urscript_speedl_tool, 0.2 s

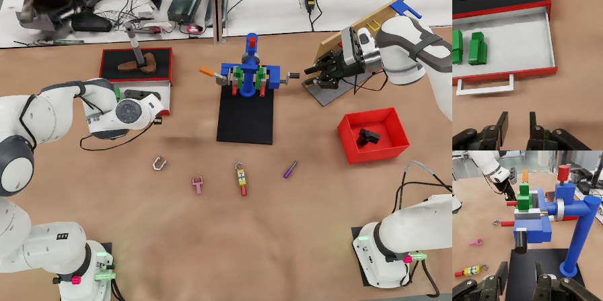R 261 912 671, -84 54 6, 7 0 100, 39. L -315 1148 639, -8 91 41, 99 10 -4, 30. Camera 1267, -1 91 41, 100 1 0

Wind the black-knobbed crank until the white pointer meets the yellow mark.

speedl(in_tool([0.000, 0.000, 0.000, 0.00, 0.00, 0.00]), a=5) # right
rq_move(145) # right
speedl(in_tool([-0.019, -0.124, 0.072, -0.09, -0.12, -0.17]), a=5) # left
rq_move(169) # left
